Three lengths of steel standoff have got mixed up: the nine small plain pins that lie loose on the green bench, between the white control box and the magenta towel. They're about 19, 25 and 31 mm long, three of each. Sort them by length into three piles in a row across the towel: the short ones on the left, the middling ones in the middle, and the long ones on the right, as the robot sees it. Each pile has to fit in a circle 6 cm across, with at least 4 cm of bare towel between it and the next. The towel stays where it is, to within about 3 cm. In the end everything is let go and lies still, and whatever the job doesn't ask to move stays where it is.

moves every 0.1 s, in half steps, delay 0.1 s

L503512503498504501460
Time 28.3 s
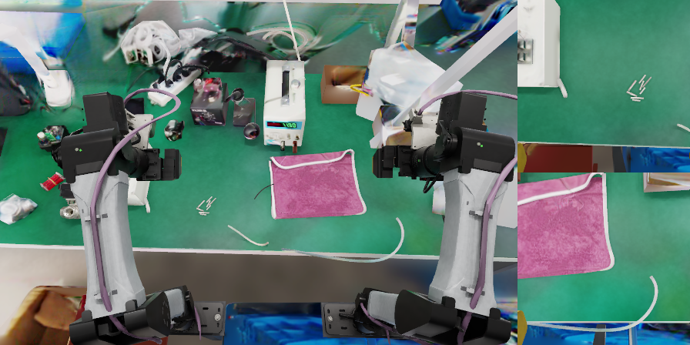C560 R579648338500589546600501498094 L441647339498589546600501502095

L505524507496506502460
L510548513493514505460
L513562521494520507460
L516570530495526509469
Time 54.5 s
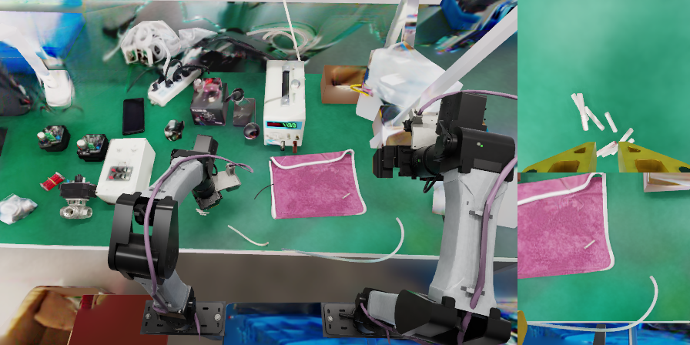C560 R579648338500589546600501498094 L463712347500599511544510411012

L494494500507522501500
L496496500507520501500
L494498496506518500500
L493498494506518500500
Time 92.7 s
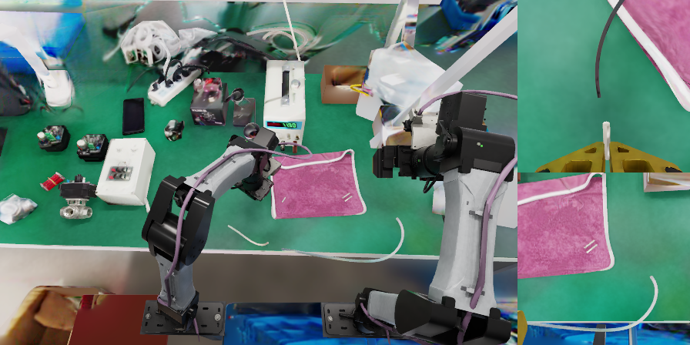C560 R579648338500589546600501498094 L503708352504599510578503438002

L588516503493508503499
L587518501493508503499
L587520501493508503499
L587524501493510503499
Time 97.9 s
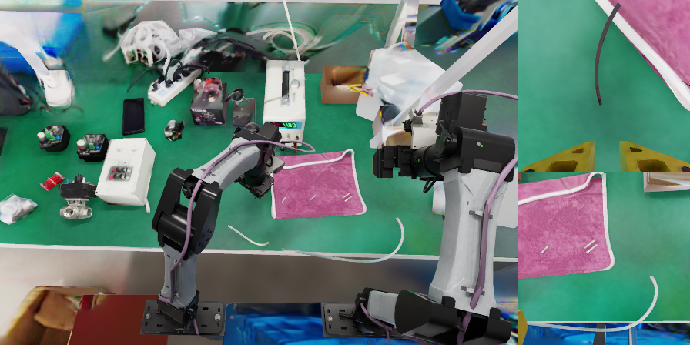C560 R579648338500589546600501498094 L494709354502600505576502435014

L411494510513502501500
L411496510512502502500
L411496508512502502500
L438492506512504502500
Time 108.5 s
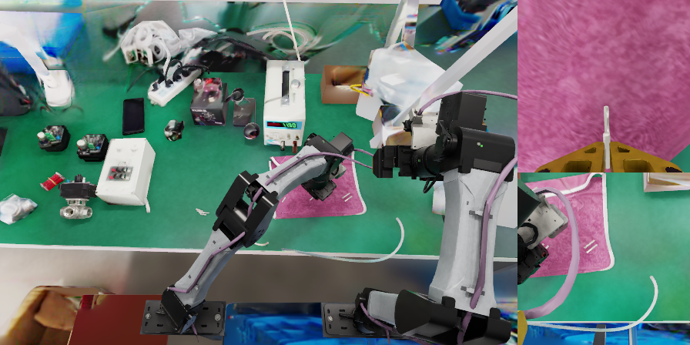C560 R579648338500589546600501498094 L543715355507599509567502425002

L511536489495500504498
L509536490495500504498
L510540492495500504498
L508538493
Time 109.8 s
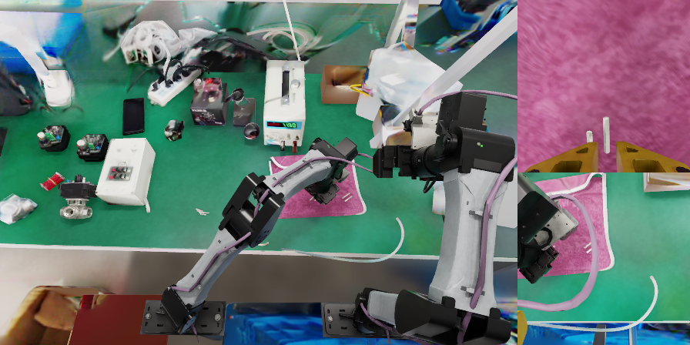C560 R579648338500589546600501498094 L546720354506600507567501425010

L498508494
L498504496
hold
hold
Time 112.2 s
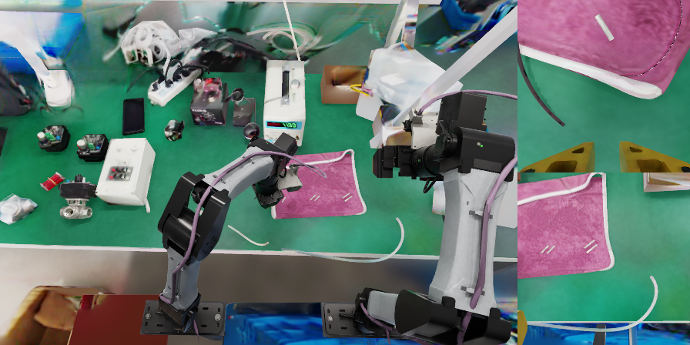C560 R579648338500589546600501498094 L502710347500600504536504407014

L419474513517534500500
L418478512517536500500
L418480512517536500500
L418480512518536501500
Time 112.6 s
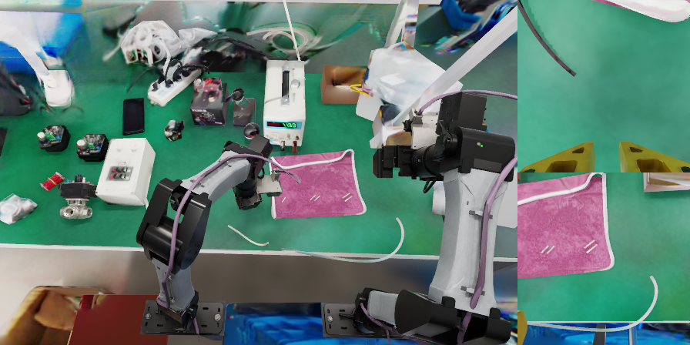C560 R579648338500589546600501498094 L486711346500600507522506403014

L418482512518536501500
L418482512516536502500
L423484512516534502500
L434482512515530500500
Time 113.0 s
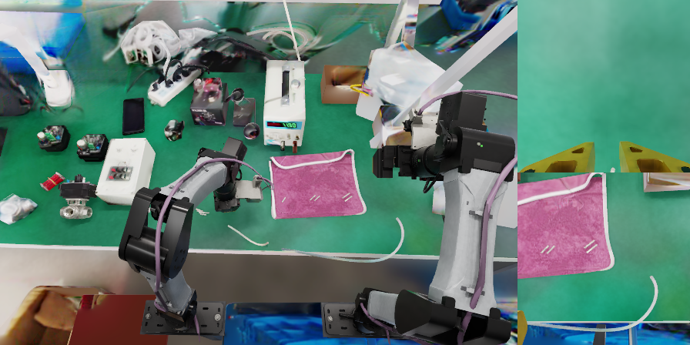C560 R579648338500589546600501498094 L474712346500600509511509401014

L445482509513526501500
L468478511513520499500
L474478511513518499500
L477480507510514498500
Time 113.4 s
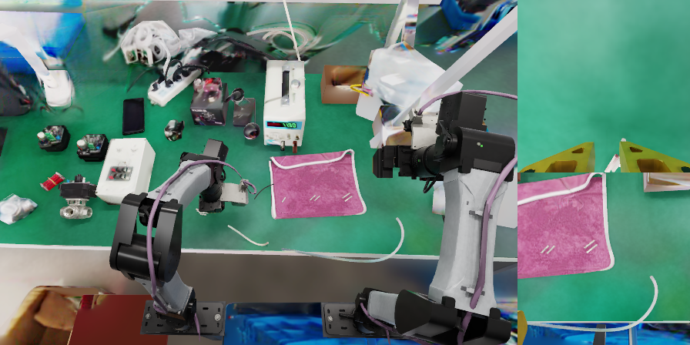C560 R579648338500589546600501498094 L468713346500599511503511401014

L474480506510510498500
L476478505510508498500
L481478506509508496500
L481478506509508496500
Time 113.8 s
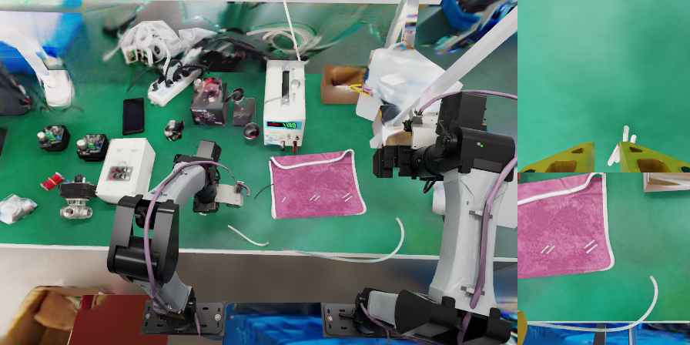C560 R579648338500589546600501498094 L464714345500599511500511401014

L481478506507508497500
L483480505507508497500
L491478504507506497500
L495478504507506497500
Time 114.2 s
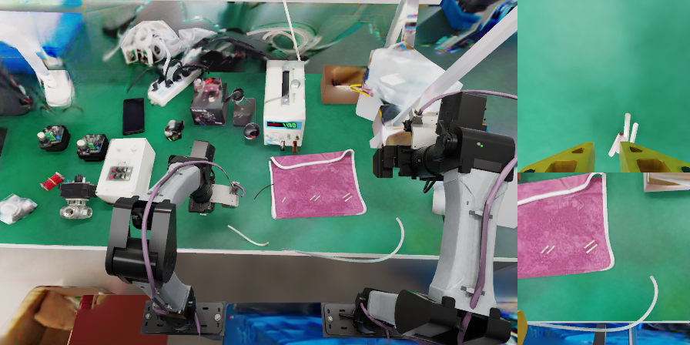C560 R579648338500589546600501498094 L461714346500599511499511401014

L497478503507504497500
L500476504509504496500
L499478503507502497500
L498476505509502496500
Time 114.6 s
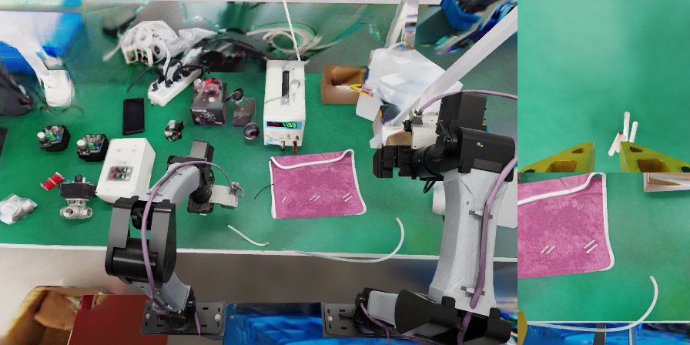C560 R579648338500589546600501498094 L461714346500599512498512401014

L498480505507502497500
L499488503
hold
hold
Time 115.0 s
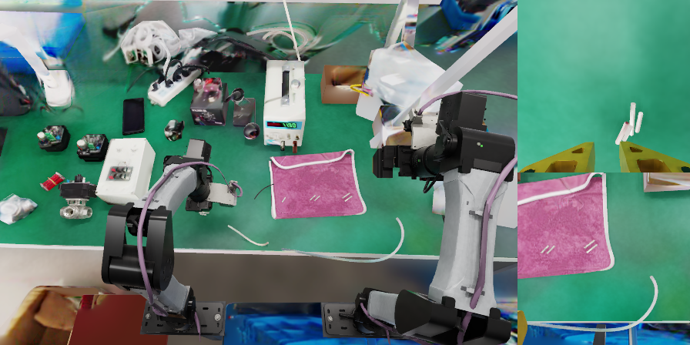C560 R579648338500589546600501498094 L461711346502599515497515401014

hold
L506522493490496502500
L512542487484490502500
L514560481476486503500
L512572476471482503500
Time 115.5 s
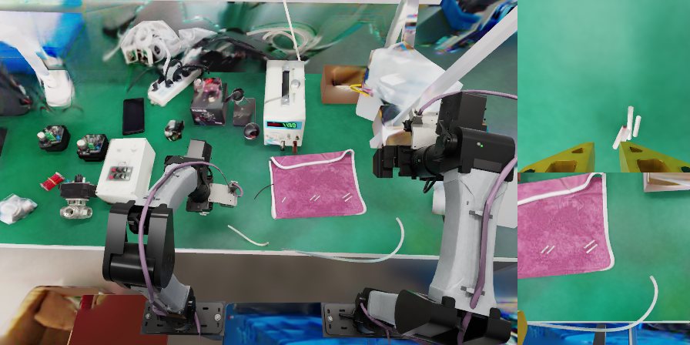C560 R579648338500589546600501498094 L462715345501599510499510401014

L507558480476484503500
L503540486482488503500
L501524493490492502500
L503518497493496503500
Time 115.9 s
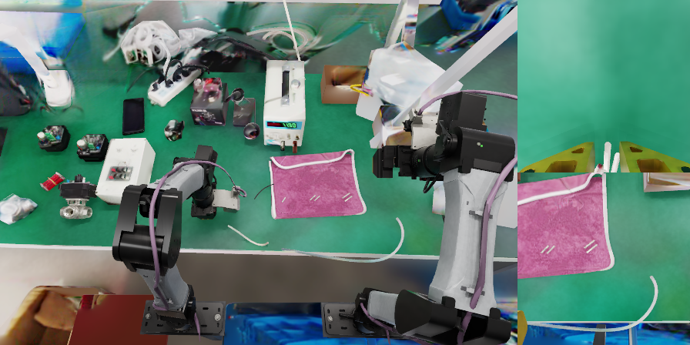C560 R579648338500589546600501498094 L462721343500600501504501400014

L504514498494496502500
L504514498494496502500
L503512501
L503510501
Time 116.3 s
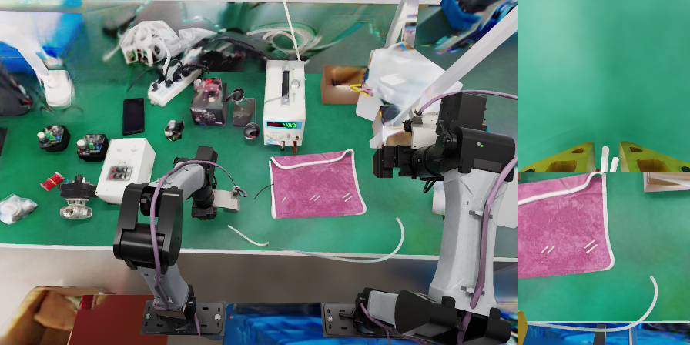C560 R579648338500589546600501498094 L462722342500600500504500400014

L503510501
L503510501
L503508501
L503506501
L502506499498500501486
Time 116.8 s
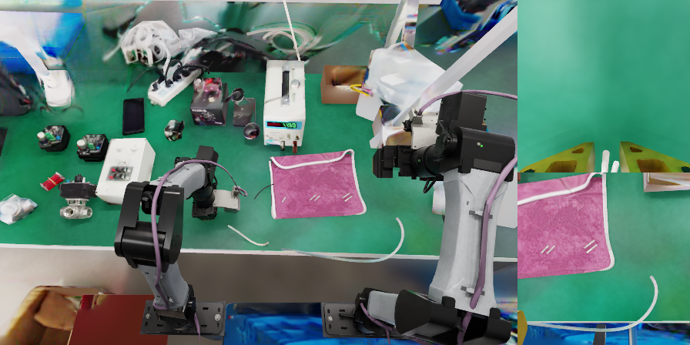C560 R579648338500589546600501498094 L462722343499600499505499400009

L502506499498500501486
L500506496
L500506494
L500506494
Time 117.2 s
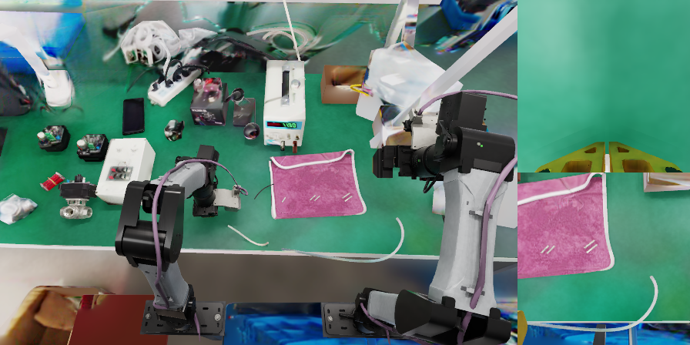C560 R579648338500589546600501498094 L462722343499600500506500400002

L500506494
L501496497502500499499
L501486502506500500499
L501468508513500499499
L503450514520500496499
L503434518526500496499
L502420525533500495499
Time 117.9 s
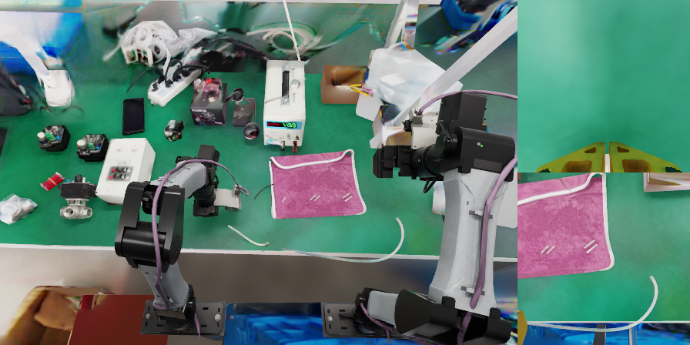C560 R579648338500589546600501498094 L463720344500600503505503400002

L502436521526500496499
L501458513516500498499
L498474505510500498499
L497478503508500499499
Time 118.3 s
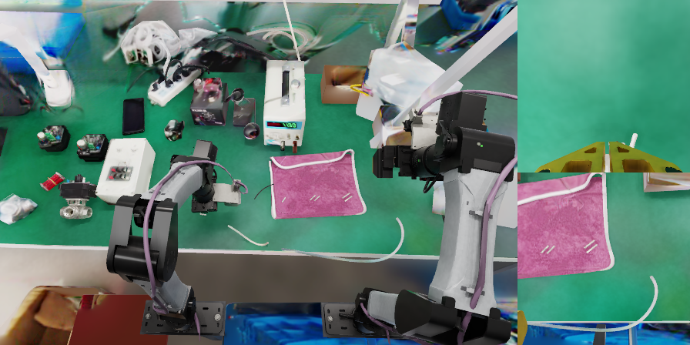C560 R579648338500589546600501498094 L463714346501599511505511401002

L497478503508500499499
L497478503508500499499
L499480503508500499499
L499486503
L498494501
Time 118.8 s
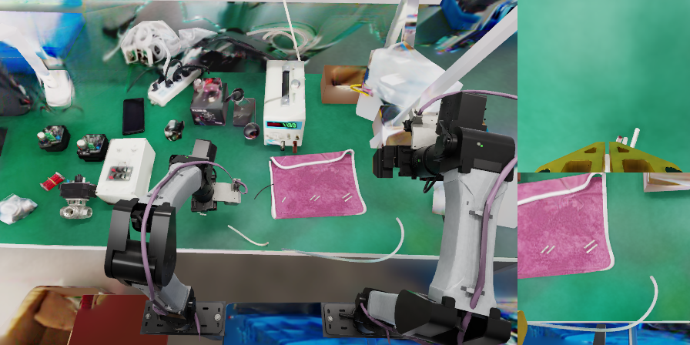C560 R579648338500589546600501498094 L463712346501599514505514401002

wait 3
L518500501499498498499
L536498503
L561496506500494494499
L579494509499490492499
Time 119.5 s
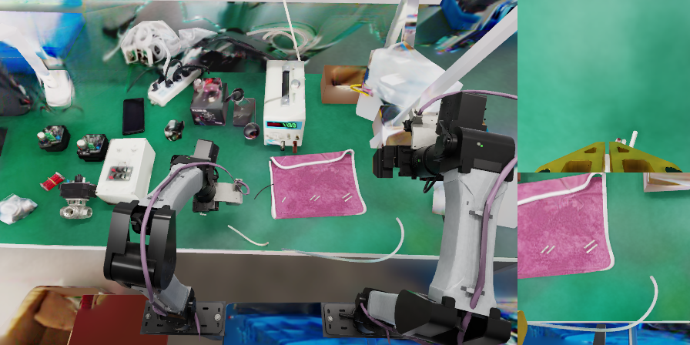C560 R579648338500589546600501498094 L467712345502599514504514401002

L586492515500484489499
L591494517499478487499
L593496516498476486499
L593496516498476484499
